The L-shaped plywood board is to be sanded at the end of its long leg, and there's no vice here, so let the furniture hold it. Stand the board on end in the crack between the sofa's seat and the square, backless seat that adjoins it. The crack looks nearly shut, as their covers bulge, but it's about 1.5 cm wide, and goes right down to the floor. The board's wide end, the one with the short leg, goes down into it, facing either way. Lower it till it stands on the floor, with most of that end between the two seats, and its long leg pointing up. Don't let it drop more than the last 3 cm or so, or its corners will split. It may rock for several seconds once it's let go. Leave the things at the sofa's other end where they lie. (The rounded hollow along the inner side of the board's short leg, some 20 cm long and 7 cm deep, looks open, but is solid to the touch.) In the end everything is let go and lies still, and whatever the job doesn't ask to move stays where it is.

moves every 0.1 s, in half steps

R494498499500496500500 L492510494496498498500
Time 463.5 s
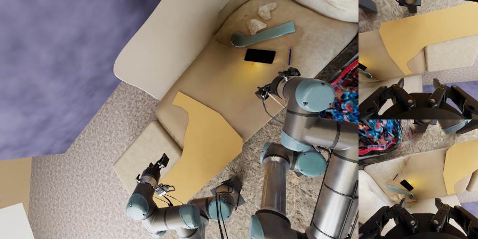C565 R511701303471588537418497443088 L384696217473587541417500444088

R488494498497492501500 L482518486493498496500
R468486492495478502500 L458546467481494488500
R452478488492466503500 L436568449473492482500
R431468480491452504500 L412594423466490471500
R418462475488440505500 L397614399463486463500
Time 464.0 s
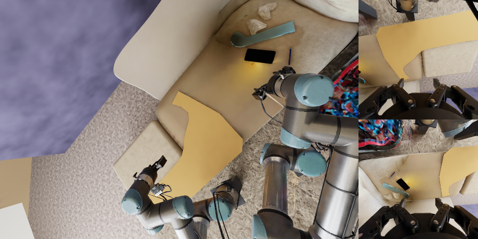C565 R505699302466589530426494433088 L377704212478593530419500442088

R407456470487434507500 L390626377466484453500
R400452466486430509500 L391632362470482446500
R398448463488428510500 L397632347478482439500
R397446460489428512500 L403630339487480434500
R396444457490426515500 L415626330498478434500
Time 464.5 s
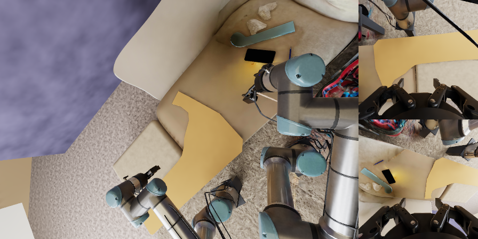C565 R491692297454588510455487412088 L361724191504599515426512434088

R395442454489426517500 L425622323506474431500
R397440451490428520500 L435618317519472433500
R396440448489428521500 L444616313527468435500
R397438446491428522500 L455614310537464438500
R396436444490430524500 L463610307544462442500
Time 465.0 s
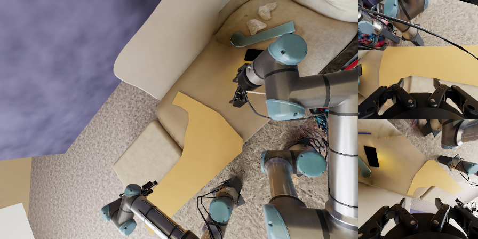C565 R476683290446583486492479403088 L352742164534590526445541427088

R396436439491430527500 L473608305552458448500
R397434438490430528500 L481608303558454454500
R396434435491432531500 L490606303563450461500
R396432432490432533500 L496606304567446467500
R395430429489434535500 L504604306568442477500
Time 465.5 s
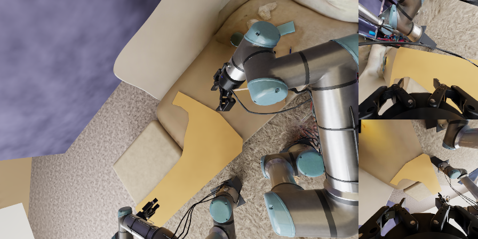C565 R460673281444574462531476408088 L349758135544568559476572435088

R394430427488436536500 L511606310570440482500
R393430424487438538492 L519608316568438490492
R392430421486438540492 L526610320568436495492
R391430419486440545487 L534614326567434501488
R389430415485442546487 L539618333565432505488
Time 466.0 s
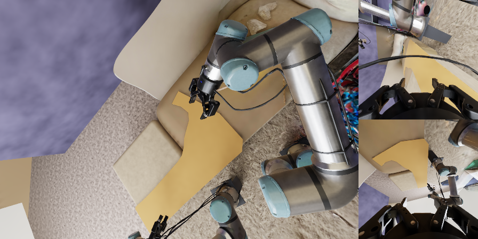C565 R446664270447561441560479423082 L351772110526541587497591458082

R390434413485446546488 L543622349562432507489
R391436414485448546491 L546626364558434510491
R398444418484456544490 L542624398552440509490
R407450422486460540491 L538622427546446511491
R421458432487468534492 L525602473537458508492
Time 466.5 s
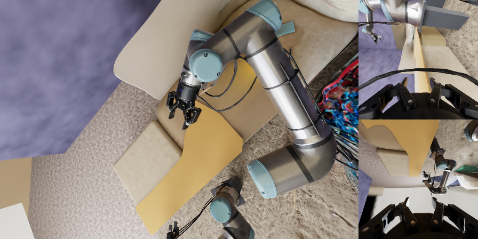C565 R429654257453542422583492446069 L358792090491510599502599490069

R432466440489474530493 L515584510529468506493
R448474453491482522494 L507556526519480503495
R461482466493486517500 L502536535511488501500
R475488478494492511500 L501520528506494501500
R484494487497494505500 L500510518
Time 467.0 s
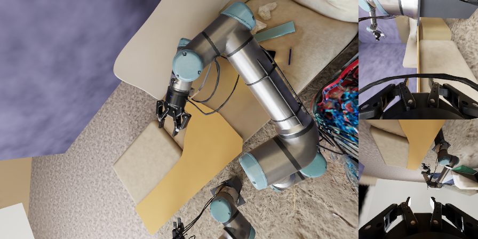C565 R421650250457534416589499454062 L359800092481501598500600499063

R492496494 L499506511
R496498495 L499504506
L500504504
hold
hold
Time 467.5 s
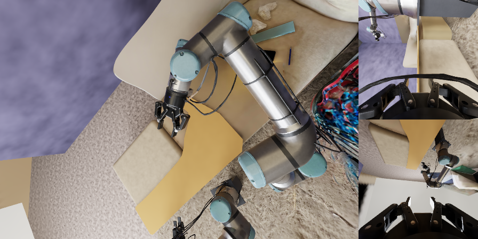C565 R420650249458533415589499455062 L359801093480500598500600500063

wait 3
L497500510
L496500521
L489498551
L483498577
L480496591500500500487
L480496600500500500487
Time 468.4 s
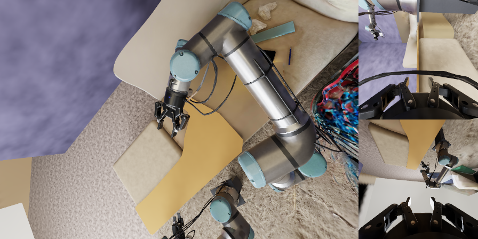C565 R420650249458533415589499455062 L358801100480500598500600500063

L483496586500500500474
L486496570499500502474
L489496546499500502460
L492496528499500502460
L495496513500500500462
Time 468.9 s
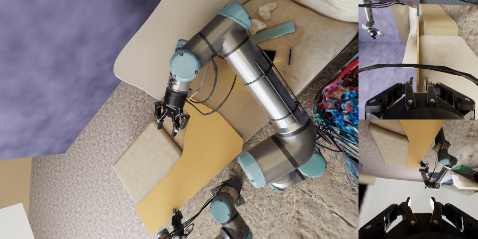C565 R420650249458533415589499455062 L356801111480500598500600501030

L497496505500500500464
L499496502500500500476
L498494499499500502490
L499494497499500502493
L499494497499500502493
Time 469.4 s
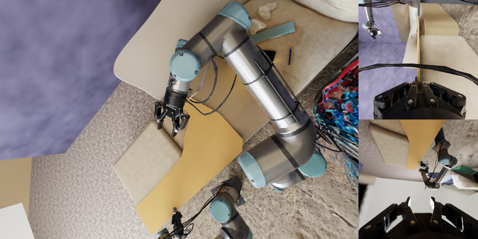C565 R420650249458533415589499455062 L356801112480499598500600501008

L499494497497500501493
L499496497
L499496497
L499496497
L499496497
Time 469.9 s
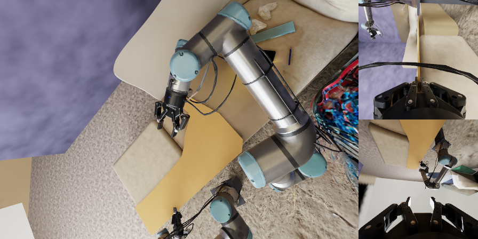C565 R420650249458533415589499455062 L356801112480500598500600500008

L499496497
L501496498
hold
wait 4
L500490500
L498482499
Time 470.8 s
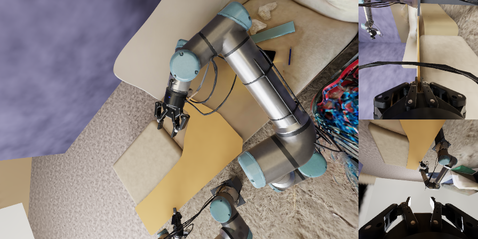C565 R420650249458533415589499455062 L356800111480501598500600499008

L498454499495500504493
L498430499492500507493
L499392502487500511493
L498360504484500514493
L498328508480502517493
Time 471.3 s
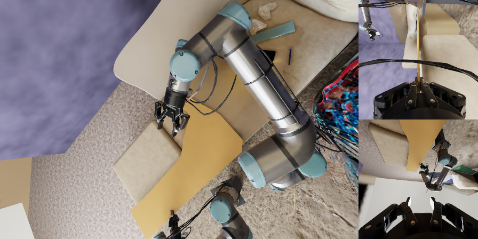C565 R420650249458533415589499455062 L355788111480504598496600495008

L497304514476502519493
L499288524474504520493
L499280531473504522493
L497278541473506522493
L497278548473506522493
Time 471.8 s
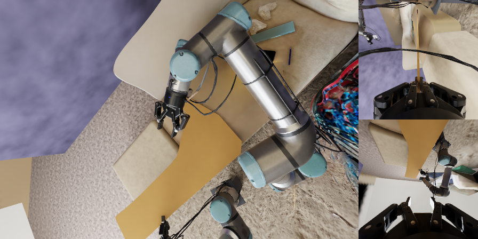C565 R420650249458533415589499455062 L355757114481515597485597482008

L494278560473508522493
L493280566475508523493
L490282576474510525493
L488284584474512525493
L487288595474514525493
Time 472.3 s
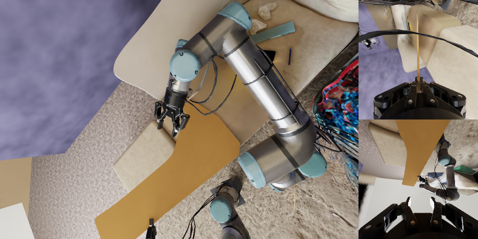C565 R420650249458533415589499455062 L354724124483527595473591470008

L486290601475514526493
L487294611475516527493
L489296616476518528493
L492300624475520530493
L495304631477522531493
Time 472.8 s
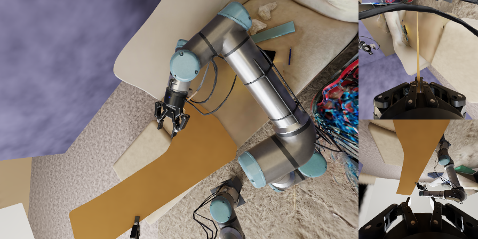C565 R420650249458533415589499455062 L352697138486536592460583462008

L501310636479524532493
L508312641478526534493
L517316644482530535493
L527320647481532537493
L542324648483534541493
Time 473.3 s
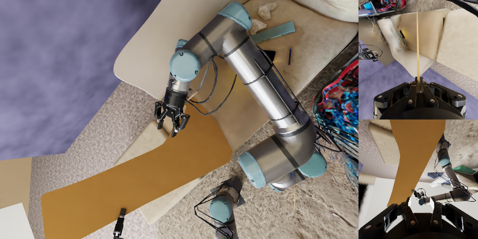C565 R420650249458533415589499455062 L353667161493545589439568460008

L556328648484536544493
L575334643488540545493
L591338637488544548493
L607352623492546550493
L617366608494548551493
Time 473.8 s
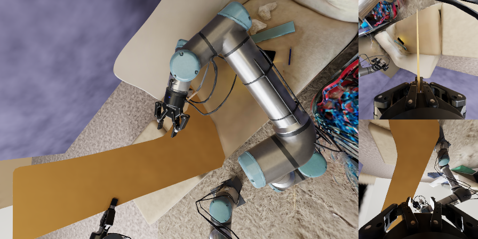C565 R420650249458533415589499455062 L362645180499551586420551469008

L623384589497552550493
L622400573499554549493
L615420556501556546493
L608434543504558545493
L594448531506560541493
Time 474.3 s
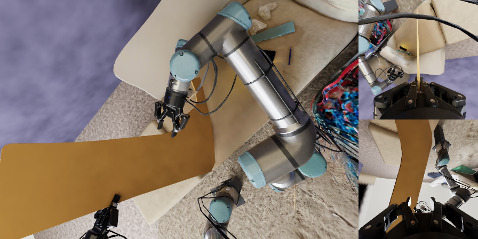C565 R420650249458533415589499455062 L382628192510553584404526495008

L582458520507562538493
L565468514508560533493
L550476508508560531493
L536482505509554527493
L526486502509550523493
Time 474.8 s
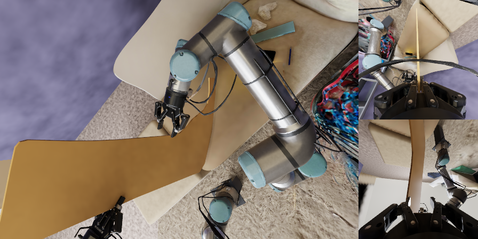C565 R420650249458533415589499455062 L391624194526553581404509526008

L515492501507542517493
L509494500507536513493
L504496500504528509493
L502498501503520506493
L500498500503514504493
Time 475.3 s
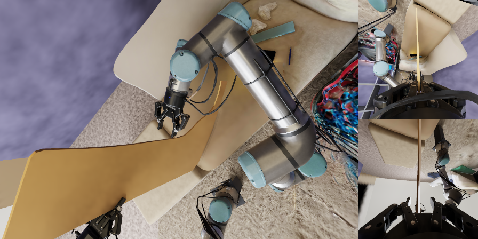C565 R420650249458533415589499455062 L393623194537553577409501542008

L499500502501508503493
hold
hold
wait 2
R493506492
R489510483498498499500
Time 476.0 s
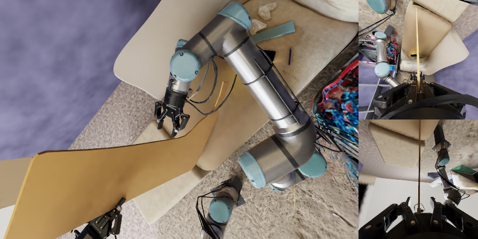C565 R420650249458533415589500455062 L393623194538553576411500545008

R474522455496494498500
R462532431495492497500
R457536414496492498487
R454538406496494498487
R462532417498496499474
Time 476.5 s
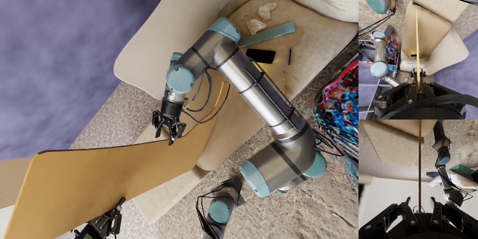C565 R416654241461532414591498458062 L393623194538553576411500545008

R470526432498498499474
R481518454500500500460
R488512471500500500460
R494506486500500500460
R497504492500500500464
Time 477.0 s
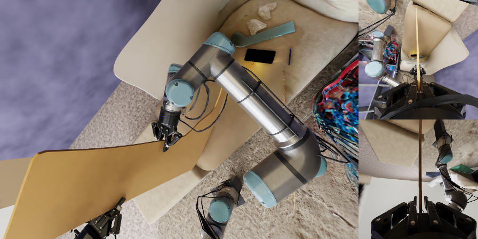C565 R412657233461531413591498458018 L393623194538553576411500545008

R497502496500500500475
R499500497500500500489
R499500497500500500492
R499500497500500500492
R499500497500500500492
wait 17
L501500498501500498540
